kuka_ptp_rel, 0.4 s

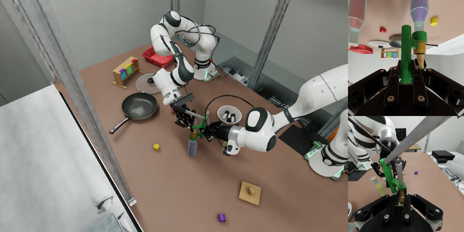R joints -27 60 74 -107 -10 158 -64, 553 -5 247, -3 83 -56, 100 3 -1, 16. L joints -43 15 5 -118 -101 144 -57, 512 25 253, 19 -86 -48, 97 23 -2, 21. Camera 1019 443 1100, -39 -52 -76, -80 61 0

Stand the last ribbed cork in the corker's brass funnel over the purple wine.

R: PTP_REL {A1 0.22, A2 0.46, A3 -0.32, A4 0.18, A5 -0.30, A6 0.15, A7 -0.14}
R: GRIP(0.3)
L: GRIP(0.0)
